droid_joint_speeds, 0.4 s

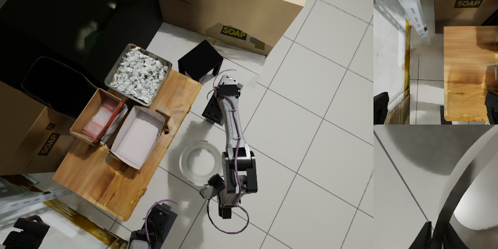R joints 120 163 96 -36 6 54, -169 19 189, 21 -14 -97, 89 -38 25, 10. L joints 13 75 91 -79 6 12, 277 358 714, 48 0 -88, 0 -100 0, 90. Camera 5 -1 1260, 8 -16 -98, -88 -47 0

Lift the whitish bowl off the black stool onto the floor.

[0.08, 0.64, 0.55, 0.13, 0.03, 0.01, 1.00, 0.00, 0.00, 0.00, 0.00, 0.00, 0.00, 0.00]
